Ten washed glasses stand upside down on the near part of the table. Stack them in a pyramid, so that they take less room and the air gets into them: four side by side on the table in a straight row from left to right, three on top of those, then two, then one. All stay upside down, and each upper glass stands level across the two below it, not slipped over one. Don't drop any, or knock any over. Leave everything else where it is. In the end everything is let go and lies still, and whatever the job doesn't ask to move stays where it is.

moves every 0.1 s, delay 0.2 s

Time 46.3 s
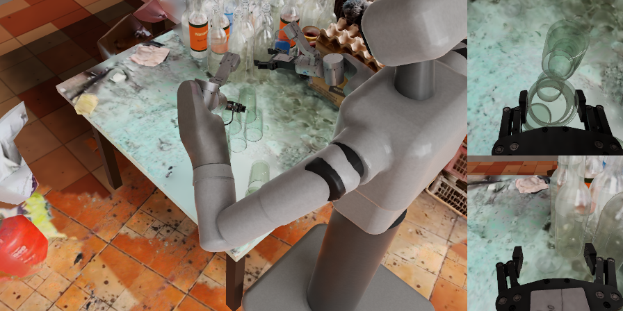C549 R527744566424528559562502579072e633737472 L502739504527571565592499462053e497717388

L498498503
L500497502
L500498502
L500498502
L500498501
L500498501
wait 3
L501502501
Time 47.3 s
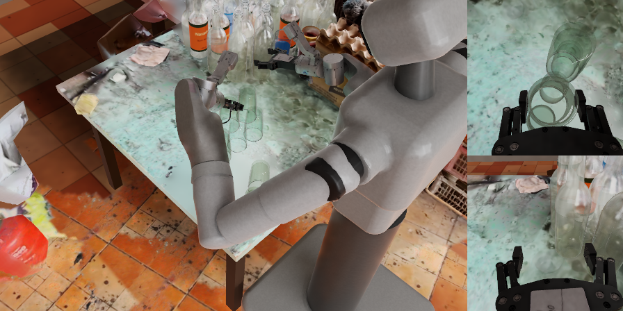C549 R527744566424528559562502579072e633737472 L501739506527570566592500462053e496717389

L501505502
L500506501
L501507500
L501508500
L501508500
L500507500
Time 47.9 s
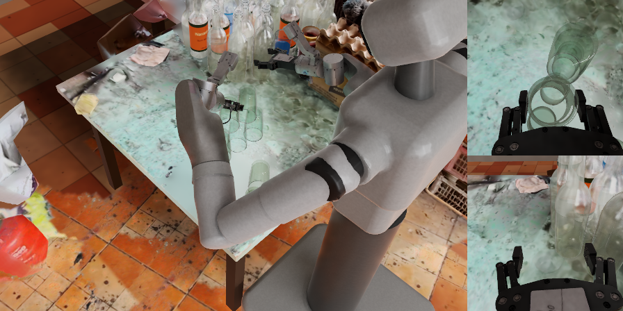C549 R527744566424528559562502579072e633737472 L501741507527570566592500462053e497718390

L500505500499500500517
L501503499499500500517
L501502499500500500514
hold
L500502499
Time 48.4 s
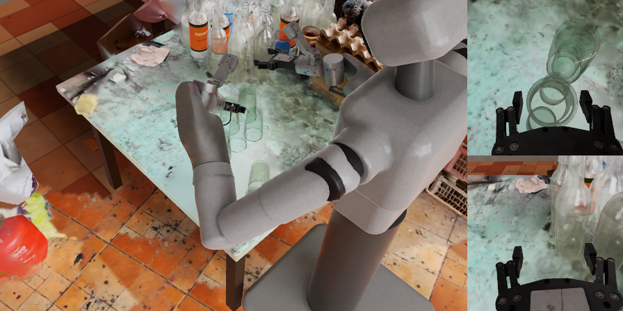C549 R527744566424528559562502579072e633737472 L501742507528570566592500461069e497718389

hold
hold
L499494498
L498486496
L496478489
L494475483
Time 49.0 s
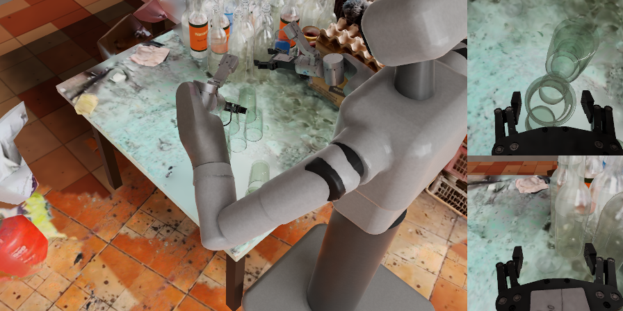C549 R527744566424528559562502579072e633737472 L501741506528571565592499462069e497718388

L493487475500499501500
L493500470500498501500
L495514467499497500500
L496519469
L497522471500498499500
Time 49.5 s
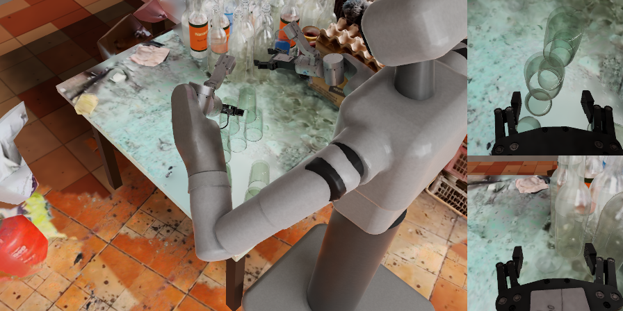C549 R527744566424528559562502579072e633737472 L498738492525571566593500464069e497716376

L496523471500497499500
L497524471499497500500e511497465
L497523471e510495466
L497523470499498500500
L497521471499497499500
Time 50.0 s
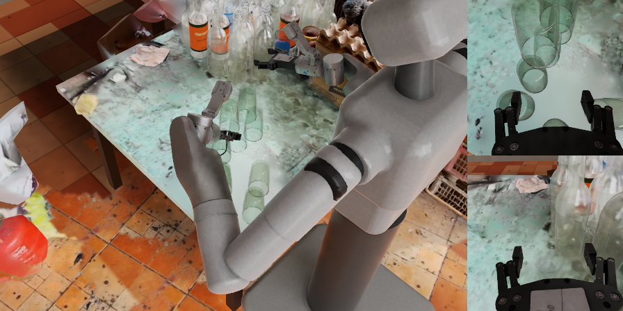C549 R527744566424528559562502579072e633737472 L496748479522570567595501468069e502717361

L499514481
L498511484
L498511484500499500500
L498513483
L500508489
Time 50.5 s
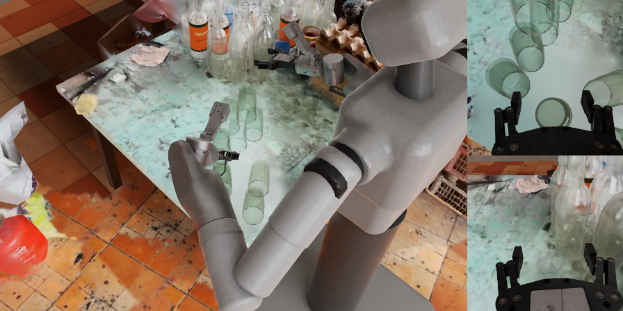C549 R527744566424528559562502579072e633737472 L495754470521571567595500470069e506715352

L499505492
L499505492
L499506492
L499506493500499500500
L499504494
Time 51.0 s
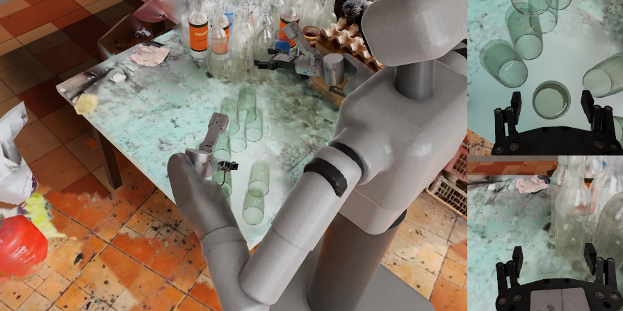C549 R527744566424528559562502579072e633737472 L495758465521571567596500470069e509714347

L500504494
L499504494
L499504495
L499502497
L499501498
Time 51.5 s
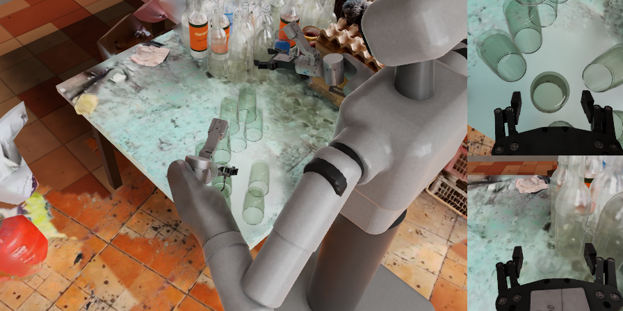C549 R527744566424528559562502579072e633737472 L495760463520571568596500471069e510713345

hold
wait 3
L500507503
L501514506
L502516508
L502513508
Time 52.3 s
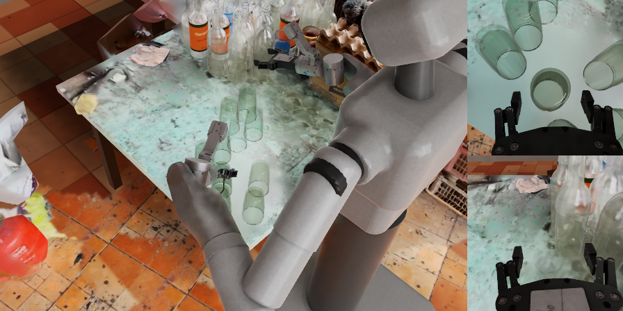C549 R527744566424528559562502579072e633737472 L495763464520571567596500471069e511714346

L502510507
L501506505
L501505504
L500505504
L501506504
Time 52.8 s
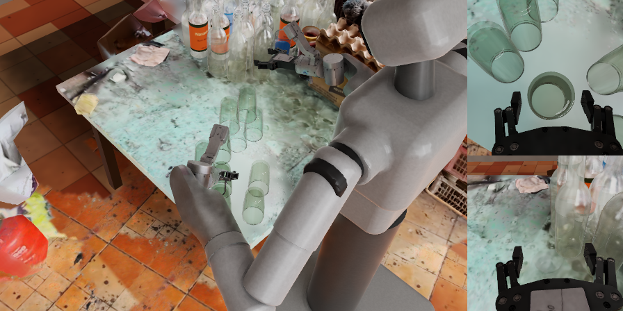C549 R527744566424528559562502579072e633737472 L495768466520571567596500471069e511716348

L501505504
L501505504500500500492
L501505504500500500492
L500503503500500500484
L500501502501500500484
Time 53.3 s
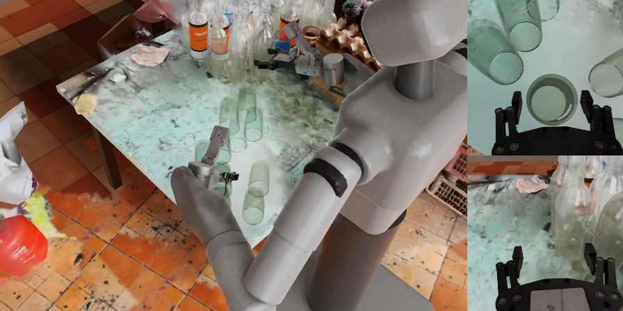C549 R527744566424528559562502579072e633737472 L496770467520571567596500471063e512717349

L500499501501500500484
L500500501500500500484
L500500501500500500492
L501500501500500500492
L501493501500500500492
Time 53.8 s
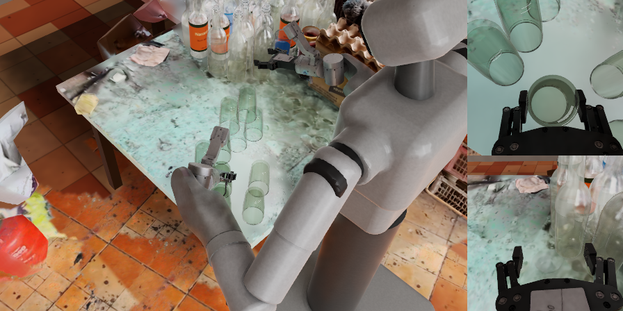C549 R527744566424528559562502579072e633737472 L495770467520571568596500471053e512717350

L501485502
L502470507
L503460512
L505451518
L506448521502502501490
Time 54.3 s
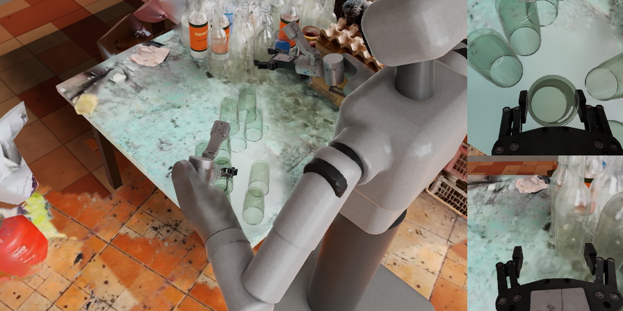C549 R527744566424528559562502579072e633737472 L497760470521572567596498472053e508717353

L505448525502503501490
L503451526
L495463528
L489476528
L490490518
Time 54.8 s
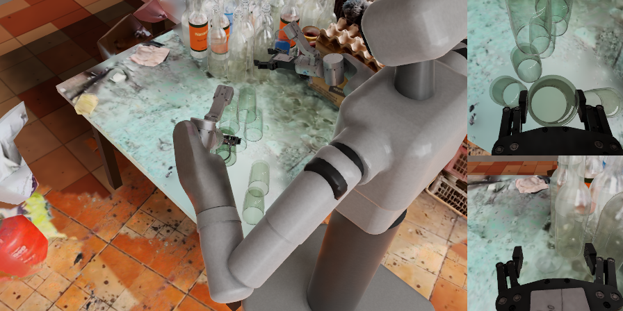C549 R527744566424528559562502579072e633737472 L498740480522571567595499470053e501716362

L490496515
L489499515
L488499515500501501490
L493498510
L494499508
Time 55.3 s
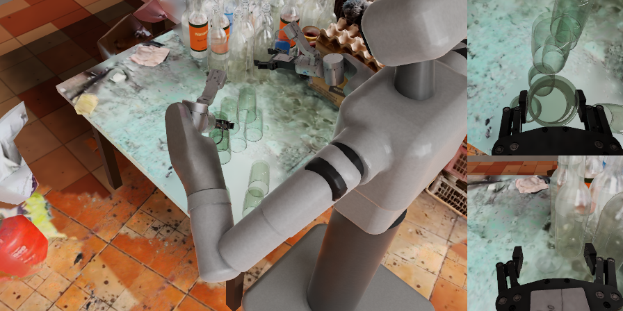C549 R527744566424528559562502579072e633737472 L492739488522571567595500469053e496715371

L494500508
L494500507
L495499507
L496499506
L496499506e495495503
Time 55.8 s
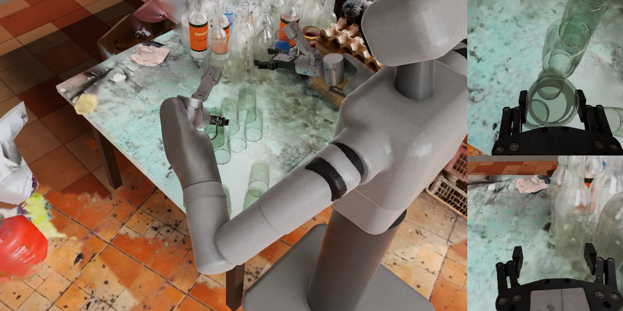C549 R527744566424528559562502579072e633737472 L490739491522571567595500469053e494714374

L496499506e495495503
L495500504
L497499502
L499499501
L500498501
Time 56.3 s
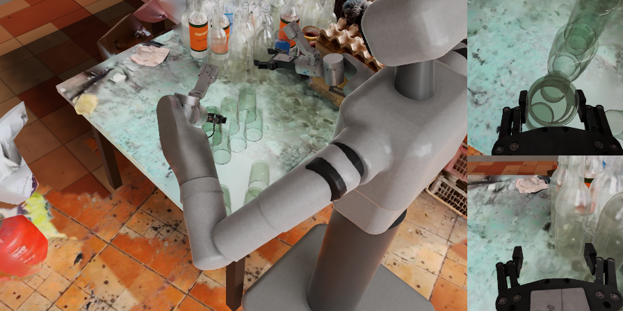C549 R527744566424528559562502579072e633737472 L488740493522571567595500469053e493713376

L500498501
L500498501
L500498501
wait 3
L500503501
L500506502
L500506501
L501507500
L501508500
L501508500
